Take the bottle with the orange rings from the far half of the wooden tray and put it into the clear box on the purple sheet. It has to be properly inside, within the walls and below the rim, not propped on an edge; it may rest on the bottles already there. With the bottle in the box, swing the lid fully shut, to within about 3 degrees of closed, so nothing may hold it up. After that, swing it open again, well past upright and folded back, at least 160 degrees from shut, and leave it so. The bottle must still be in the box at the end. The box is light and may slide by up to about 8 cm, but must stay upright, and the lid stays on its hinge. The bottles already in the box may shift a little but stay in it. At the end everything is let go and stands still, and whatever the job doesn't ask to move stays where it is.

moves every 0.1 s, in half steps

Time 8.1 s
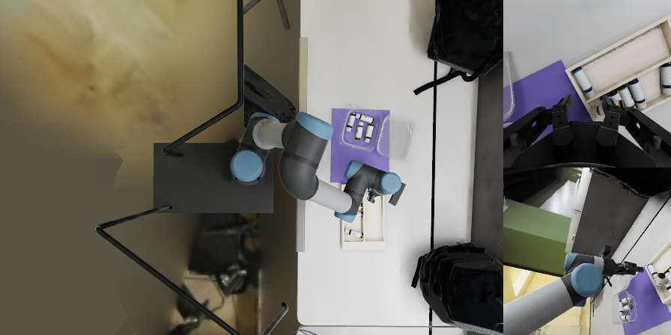C588 R620971243506599490452494412050

R482506496488542489500
R480508496486542489500
R480508496486544489500
R480508496488544489500
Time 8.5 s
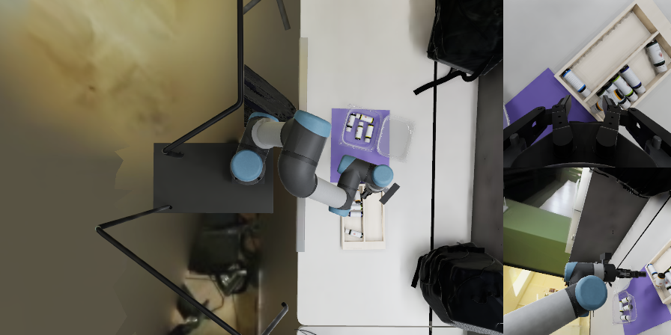C588 R617973242509598480430492429050

R480508496488544489500
R480508496487542491500
R486508497491528494500
R488508498493524494500
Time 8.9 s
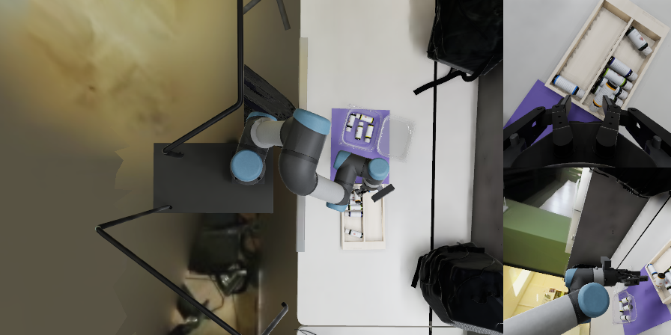C588 R614973241509595471415492448050

R488510498495524495500
R486508497493528494500
R486508497493526494500
R488508500493524494500
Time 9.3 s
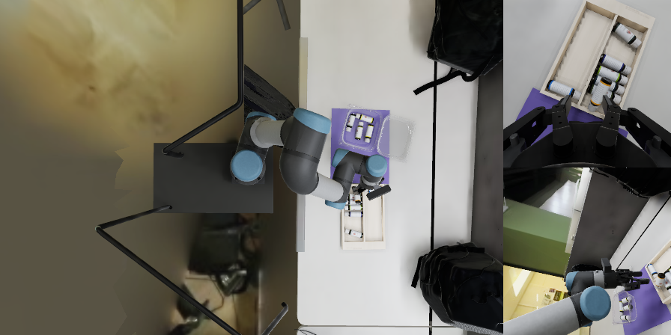C588 R612974241508594466408494462050

R488510500493524496500
R490508498495520497500
R490508498495518497500
R492508498496516497500
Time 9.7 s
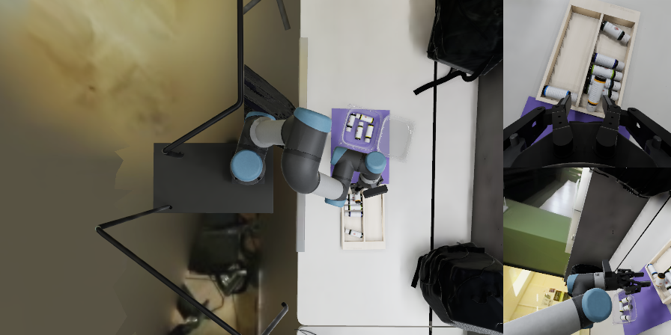C588 R610975240506592462403495474050

R492508500496516497500
R492506498496514497500
R492506498496512497500
R494506499496512499500
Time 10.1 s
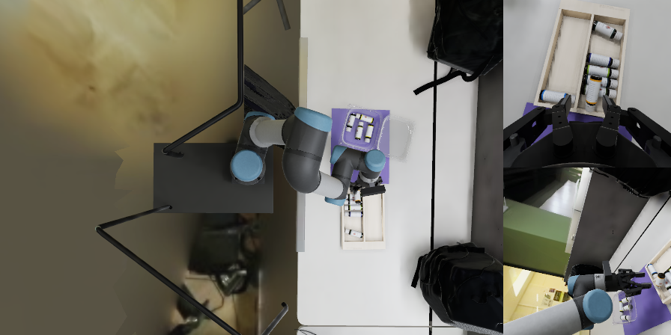C588 R609975240504591459402497483050

R494506501498510500500
R496506499498510500500
R494506499496510497500
R494506499496510497500
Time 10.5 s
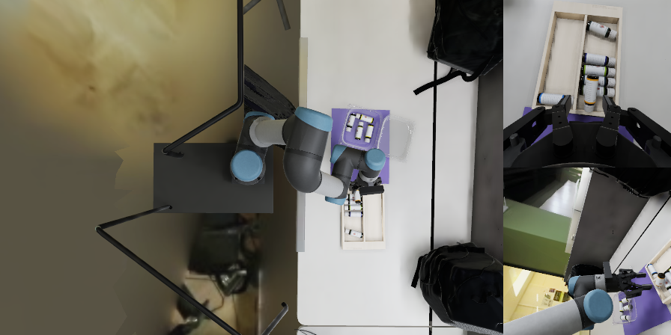C588 R608976240503591458401498489050

R494504499496510497500
R494506499498510500500
R494506499496512499500
R494506499496512499500
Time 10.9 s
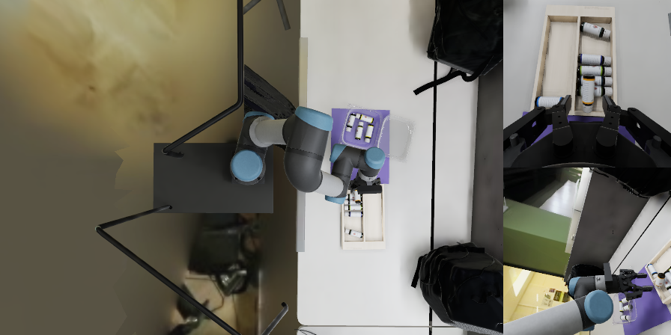C588 R607976240501590456400499496050

R496504499496510497500
R498504500498506500500
R500504500
R500504500
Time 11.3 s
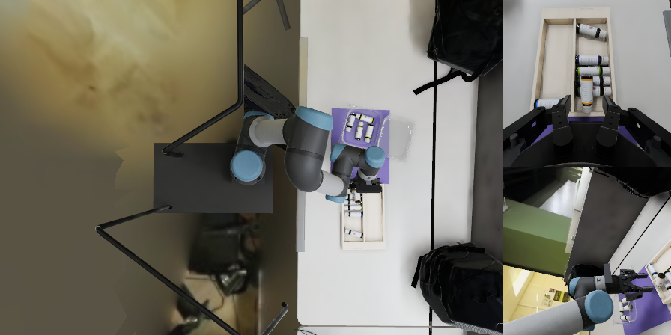C588 R607976240500589454400500500050

hold
hold
hold
hold
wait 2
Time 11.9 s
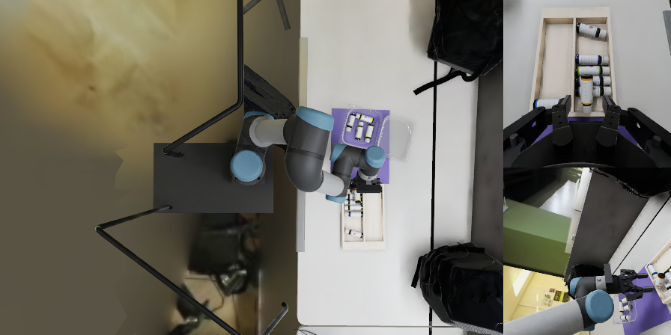C588 R607977240500589454400500500050

R501506496500500500486
R500512492502500500486
R500516490502500500487
R500516490
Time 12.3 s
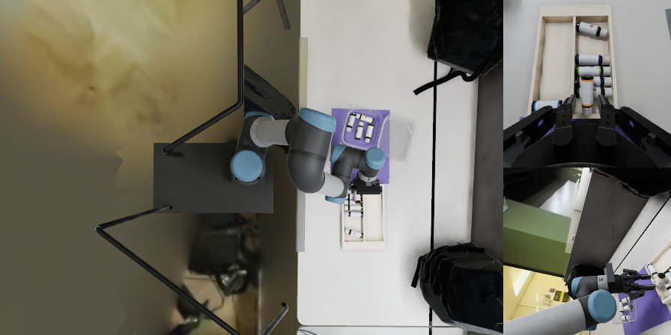C588 R607978239500589455400500500036

R500516492
R500514492
R498512491
R497508493
